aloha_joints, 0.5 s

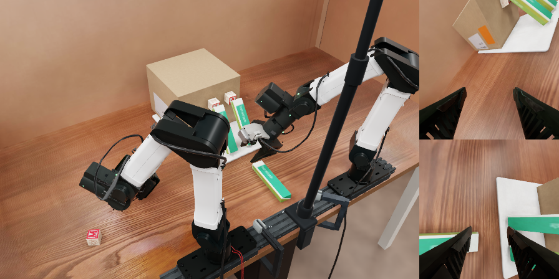R joints 41 81 37 -11 -13 -48, 230 -7 73, 27 52 -81, 95 -4 30, 60. L joints 40 90 35 -9 66 100, 304 312 103, 73 -58 -37, -67 -49 -56, 68. Camera -428 527 844, 65 -39 -65, -52 -86 -1
[0.696, 1.578, 0.606, -0.166, 1.145, 1.748, 0.71, 0.710, 1.408, 0.648, -0.199, -0.224, -0.842, 0.63]

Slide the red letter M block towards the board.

[0.932, 1.660, 0.819, -0.598, 1.031, 1.865, 0.71, 0.638, 1.511, 0.884, -0.607, -0.424, -1.341, 0.63]
